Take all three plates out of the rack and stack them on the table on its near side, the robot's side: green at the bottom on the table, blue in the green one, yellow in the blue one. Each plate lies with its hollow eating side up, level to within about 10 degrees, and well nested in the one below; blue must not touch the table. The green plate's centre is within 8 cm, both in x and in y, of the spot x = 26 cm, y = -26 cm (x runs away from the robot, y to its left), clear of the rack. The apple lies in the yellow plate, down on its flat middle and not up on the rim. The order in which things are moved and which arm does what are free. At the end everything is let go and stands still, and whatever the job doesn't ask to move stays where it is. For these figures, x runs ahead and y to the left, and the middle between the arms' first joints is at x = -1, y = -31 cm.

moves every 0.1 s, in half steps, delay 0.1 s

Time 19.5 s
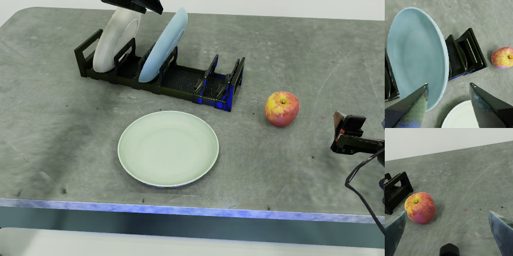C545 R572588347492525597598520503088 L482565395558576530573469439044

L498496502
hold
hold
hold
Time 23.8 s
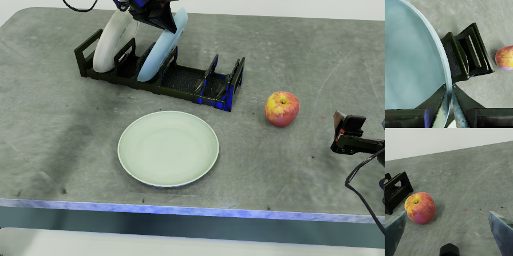C545 R572588347492525597598520503088 L491577401556580520572465440005

L507420454
L502424426500504500495
L495448413496504501495
L494468416496504503495
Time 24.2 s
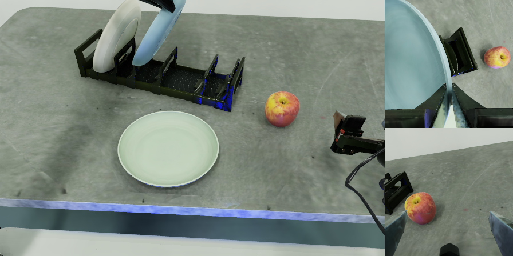C545 R572588347492525597598520503088 L490562392554581524573469439005

L496480417494504501495
L500484414496506503495
L501490412499506504495
L503494412499506506495
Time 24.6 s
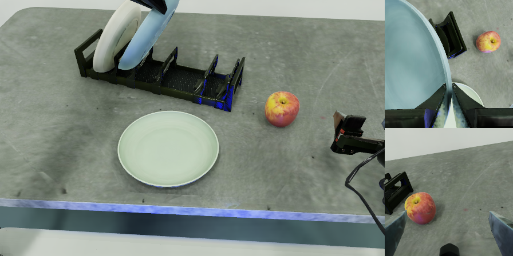C545 R572588347492525597598520503088 L487559377550583525574474438005

L510508417502508512495
L515522418505508515495
L515528422505508517495
L517532429508506519495
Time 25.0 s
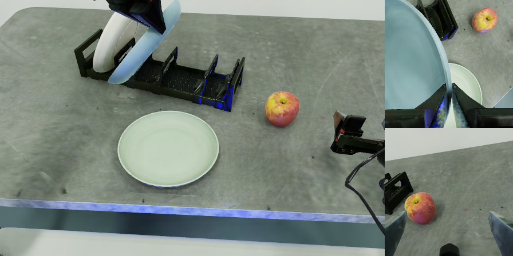C545 R572588347492525597598520503088 L488562363542587527574485434005

L520540433510506520495
L518544437508506521495
L516544438508506521495
L516544438510506522495
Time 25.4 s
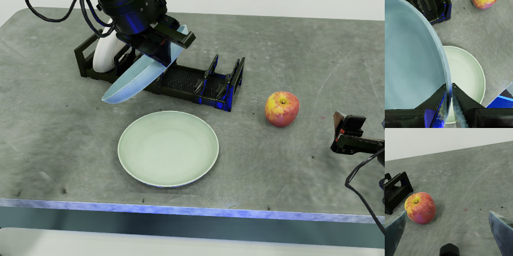C545 R572588347492525597598520503088 L491569351529590532572501431005

L515542442508506521495
L514546446510506522495
L514554446511506526495
L512548455508504523495
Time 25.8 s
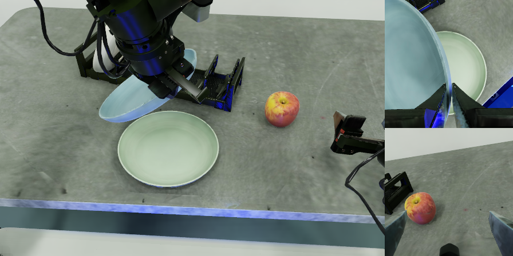C545 R572588347492525597598520503088 L493577341516591539566519428005

L511552463509504525495
L512560465512504530495
L514572465514508538495
L511568473515506538495
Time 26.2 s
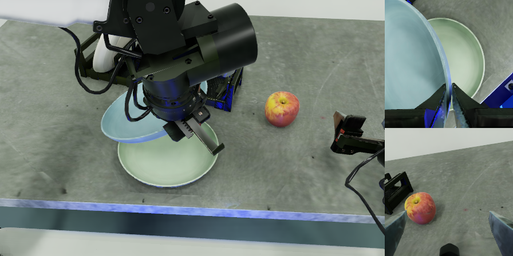C545 R572588347492525597598520503088 L497588335502589546558537427005

L503542485511504524495
L503534493508504521495
L504536497510504522495
L503544495509504527495
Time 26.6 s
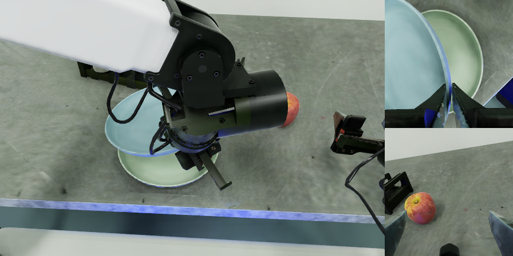C545 R572588347492525597598520503088 L498596335490584553549551429005

L501526494505502517495
L499518496505502513495
L499518496505502513495
L497522496503504516495
